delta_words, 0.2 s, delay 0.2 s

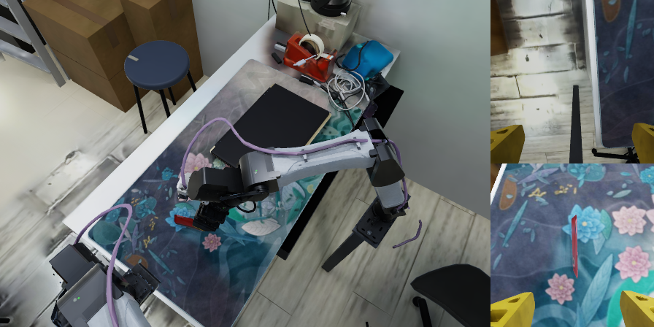R -104 737 295, -53 84 9, 25 5 97, 59. L -239 711 81, -11 99 9, 62 0 78, 76. Camera 899, 0 87 50, 100 0 0

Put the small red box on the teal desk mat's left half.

R right 1 down 13 near 1 tipright 2 open 1 L right 0 close 1
